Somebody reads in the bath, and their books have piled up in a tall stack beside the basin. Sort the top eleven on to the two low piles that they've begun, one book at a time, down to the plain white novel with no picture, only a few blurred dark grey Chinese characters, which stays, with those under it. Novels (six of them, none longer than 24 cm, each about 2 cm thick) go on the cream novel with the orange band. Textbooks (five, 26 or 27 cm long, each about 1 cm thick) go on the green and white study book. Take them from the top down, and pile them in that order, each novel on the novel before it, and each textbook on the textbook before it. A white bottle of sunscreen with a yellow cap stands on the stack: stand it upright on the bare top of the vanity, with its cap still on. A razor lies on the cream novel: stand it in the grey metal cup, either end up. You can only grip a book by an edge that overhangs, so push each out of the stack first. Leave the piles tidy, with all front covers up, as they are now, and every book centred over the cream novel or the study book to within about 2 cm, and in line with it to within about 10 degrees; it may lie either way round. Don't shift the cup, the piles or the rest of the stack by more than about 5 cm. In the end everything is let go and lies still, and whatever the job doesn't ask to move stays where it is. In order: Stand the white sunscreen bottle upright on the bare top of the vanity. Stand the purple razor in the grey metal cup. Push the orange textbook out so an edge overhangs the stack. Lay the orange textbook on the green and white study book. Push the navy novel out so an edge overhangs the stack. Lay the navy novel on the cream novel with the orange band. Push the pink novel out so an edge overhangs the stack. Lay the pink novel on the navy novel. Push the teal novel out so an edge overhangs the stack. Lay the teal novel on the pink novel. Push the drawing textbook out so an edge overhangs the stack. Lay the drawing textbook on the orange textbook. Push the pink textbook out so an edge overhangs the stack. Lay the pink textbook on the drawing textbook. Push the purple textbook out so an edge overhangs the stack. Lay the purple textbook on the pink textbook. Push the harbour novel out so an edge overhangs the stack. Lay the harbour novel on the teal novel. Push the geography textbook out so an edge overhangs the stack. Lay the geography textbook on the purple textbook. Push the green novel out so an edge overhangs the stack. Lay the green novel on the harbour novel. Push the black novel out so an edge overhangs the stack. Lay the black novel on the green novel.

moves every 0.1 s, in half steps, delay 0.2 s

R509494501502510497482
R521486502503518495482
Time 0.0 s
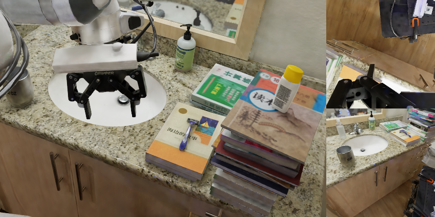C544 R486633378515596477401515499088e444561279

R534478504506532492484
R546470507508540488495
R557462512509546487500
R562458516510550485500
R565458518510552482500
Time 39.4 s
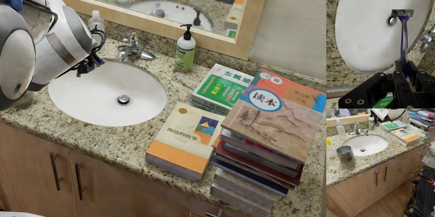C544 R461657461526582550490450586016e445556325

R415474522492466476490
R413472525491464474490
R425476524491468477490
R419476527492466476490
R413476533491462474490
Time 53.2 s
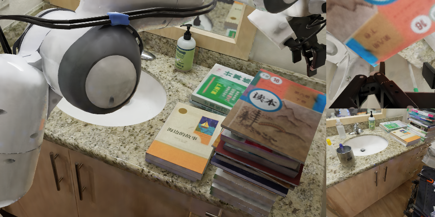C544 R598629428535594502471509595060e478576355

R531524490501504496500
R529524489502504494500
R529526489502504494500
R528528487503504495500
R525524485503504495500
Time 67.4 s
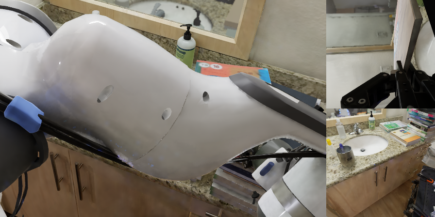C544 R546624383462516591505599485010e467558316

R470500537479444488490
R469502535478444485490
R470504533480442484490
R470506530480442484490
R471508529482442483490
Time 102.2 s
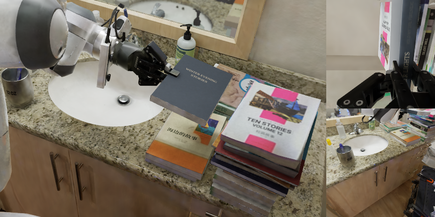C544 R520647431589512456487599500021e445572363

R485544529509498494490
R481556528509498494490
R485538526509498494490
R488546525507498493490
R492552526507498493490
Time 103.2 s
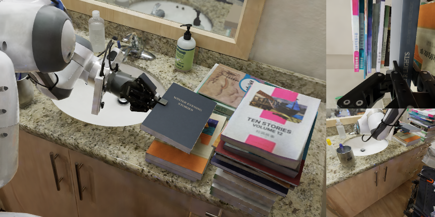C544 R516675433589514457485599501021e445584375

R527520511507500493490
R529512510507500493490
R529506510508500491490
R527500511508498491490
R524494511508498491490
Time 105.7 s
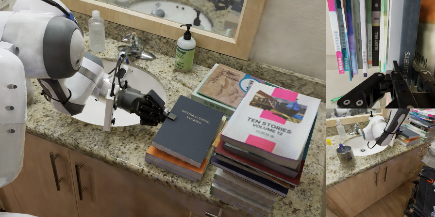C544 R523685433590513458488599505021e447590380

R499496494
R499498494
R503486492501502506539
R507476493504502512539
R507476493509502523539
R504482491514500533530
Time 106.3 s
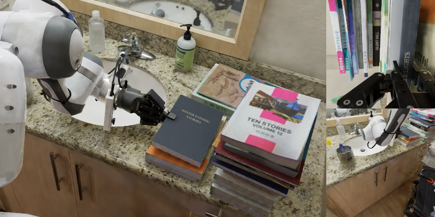C544 R524684433590512458489599505030e447589378

R500500490519500547520
R495510489522498556510
R484518492524498557500
R475518495522496556500
R449512507519496547500
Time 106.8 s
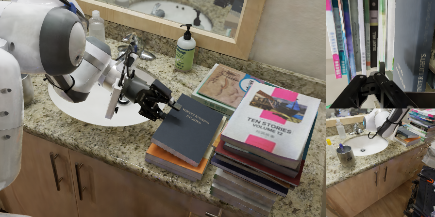C544 R526680433585534459470594515060e450581372

R429508519515496542500
R429466519519500540500
R443428517522504542500
R493404493529516536500
R538394473533526530500
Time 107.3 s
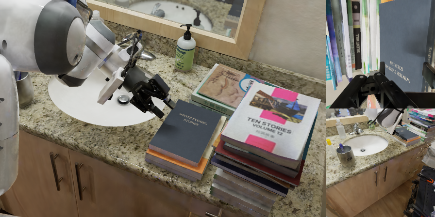C544 R517676436575555462452584525060e452572362

R571402459535534524500
R585412454534540521500
R585424456534542518500
R584428462532542517500
R580434465530542516500
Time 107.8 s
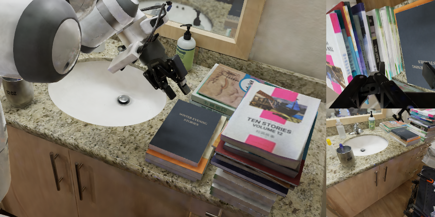C544 R529655427559570459452571552060e454564349

R580438465530542516500
R577448468530540513500
R575458471528538512500
R558472482524530511500
R558478482524530511500
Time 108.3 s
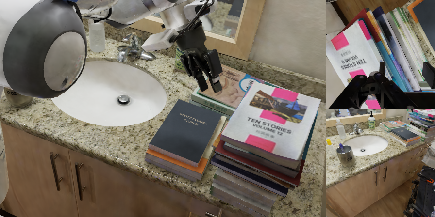C544 R545642418543581459466556575060e458562343

R561482481524532511500
R554486488520528509500
R563490485522532507500
R571494485523536509500
R561500493522530507500
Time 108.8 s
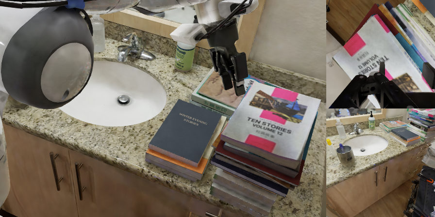C544 R557636410530588463480543588060e462563342

R570500490522532507500
R577500487523536509500
R564502495520530506500
R573502489522534507500
R578502488524536507500
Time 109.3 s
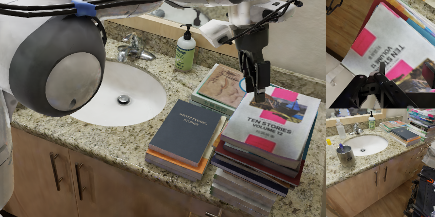C544 R567634404521593469495533594060e467564342

R568502493520532506500
R577502487522534507500
R582502486524538507500
R571504492520530506500
R579504486521534505500
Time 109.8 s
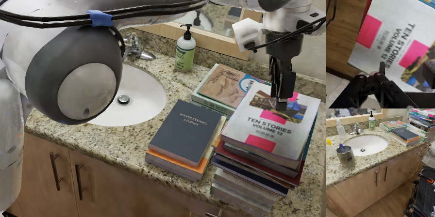C544 R577633399511597477513521597060e473567343

R585504485523536506500
R573506492520530506500
R582508486522534507500
R586510484523536506500
R577510490519532503500
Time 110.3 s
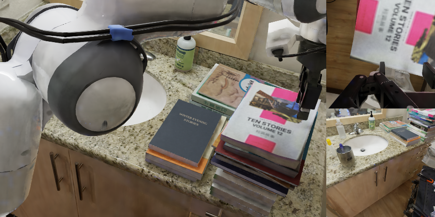C544 R588632393504599487531511594060e481571343

R569526491517528504500
R557540498515524503500
R549548502512520503500
R544544503511516502500
R538540509510512500500
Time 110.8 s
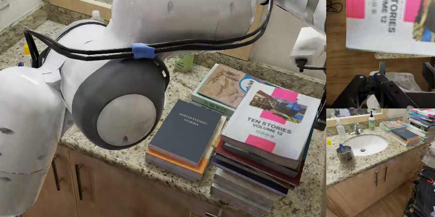C544 R597636389499600496546505589060e488576343

R532534510509510497500
R528532512508508496500
R524532511508506496500
R519534511507506497500
R518536510507506497500
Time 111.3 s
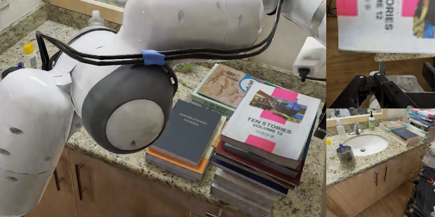C544 R599640389498600497548504588060e490578343

R517534511507504497500
R517530511508504496500
R517524511508504496500
R515518510507504497500
R513516509507504497500
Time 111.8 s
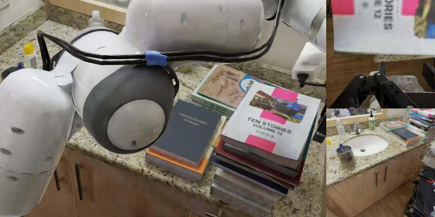C544 R599643389498600496548504587060e491578344

R513514509507504497500
R513514509507504497500
R512512508507504497500
R509510504
R506506502
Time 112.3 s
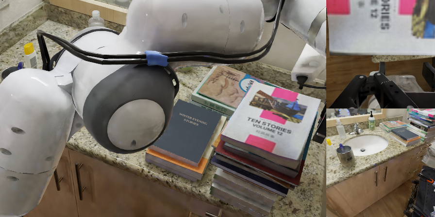C544 R600644390499600498549502587060e491578344

R503502499
hold
hold
hold
hold
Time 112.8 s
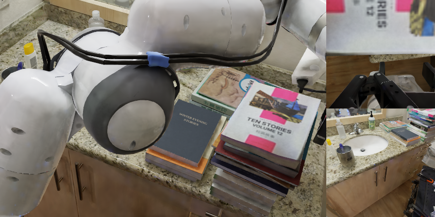C544 R601645390500600500550500587060e491578343

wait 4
R501512498
R500524500
R497534501
R494540501
R480530508
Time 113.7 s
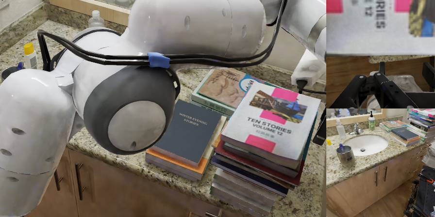C544 R601647391500600500550500587060e491578344

R467516516
R452504525
R439494529
R430490528
R423492528
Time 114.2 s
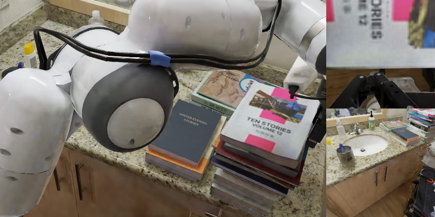C544 R598651394500600501550499587060e489577344

R430494520
R438496516
R456492504
R471484497
R489458488494498501500
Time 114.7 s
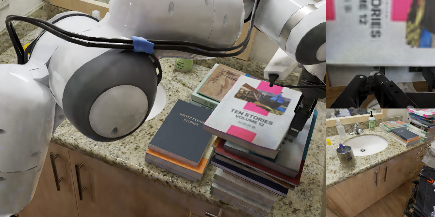C544 R589649400500600501550499586060e483573343

R502432479493496500500
R493428486481486499500
R484434492470474499500
R470454501460466499500
R462474513455460499500
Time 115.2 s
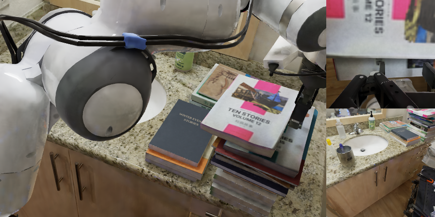C544 R588640398501600498547502588060e482572344

R460486519453458497500
R465492520452458499500
R467490516452458499500
R468488515452458499500
R468484515452458496500
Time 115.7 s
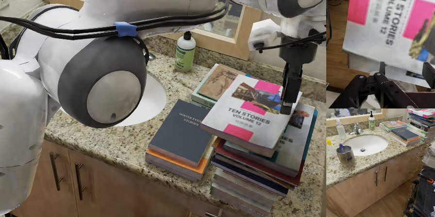C544 R579637403506596474525524594060e479573349

R467482514452458496500
R465480515452458496500
R464480514452458499500
R464482514451458498500
R463484511451460498500
